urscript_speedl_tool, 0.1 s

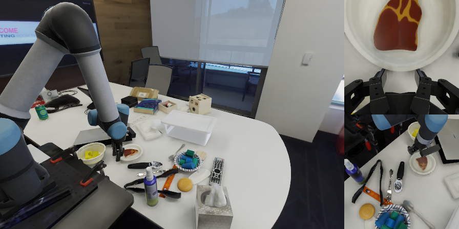R -322 634 726, -22 96 -15, 58 0 -81, 50. Camera 658, 0 46 89, 100 1 0

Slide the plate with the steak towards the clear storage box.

speedl(in_tool([0.051, -0.031, -0.012, 0.08, -0.01, 0.39]), a=5)
rq_move(105)
